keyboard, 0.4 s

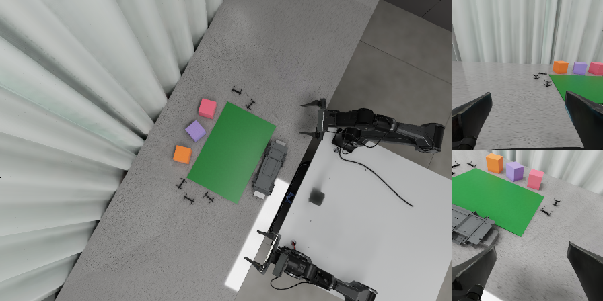R 311 1207 305, -83 54 15, 5 -20 98, 97. L 112 1233 -177, -91 1 42, 42 -2 91, 99. Camera 1327, 1 99 15, 100 -1 0

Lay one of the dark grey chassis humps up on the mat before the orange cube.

R> a50 f6 s64 i1 q29 l15 x3
